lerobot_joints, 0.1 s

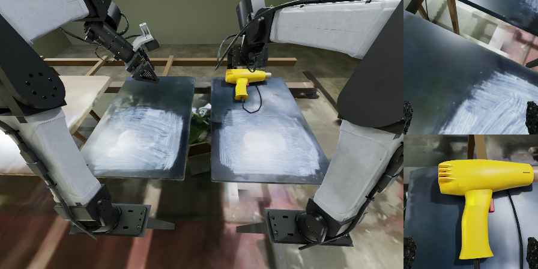R joints 21 116 105 -36 22 15, 530 -144 178, 71 -13 -69, -9 -99 9, 93. L joints 1 117 116 -74 32 62, 444 204 186, 22 -53 -82, -91 -42 2, 93. Camera -19 4 453, 58 3 -81, 3 -100 -2
{"right_j1.pos": 21.0, "right_j2.pos": 116.3, "right_j3.pos": 104.7, "right_j4.pos": -36.1, "right_j5.pos": 21.6, "right_j6.pos": 15.1, "right_grip.pos": 98, "left_j1.pos": 1.4, "left_j2.pos": 117.1, "left_j3.pos": 116.3, "left_j4.pos": -74.2, "left_j5.pos": 32.0, "left_j6.pos": 61.8, "left_grip.pos": 99}

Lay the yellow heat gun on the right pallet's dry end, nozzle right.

{"right_j1.pos": 20.6, "right_j2.pos": 117.1, "right_j3.pos": 104.5, "right_j4.pos": -37.1, "right_j5.pos": 23.2, "right_j6.pos": 15.5, "right_grip.pos": 100, "left_j1.pos": 1.4, "left_j2.pos": 117.1, "left_j3.pos": 116.3, "left_j4.pos": -74.2, "left_j5.pos": 32.0, "left_j6.pos": 61.8, "left_grip.pos": 100}
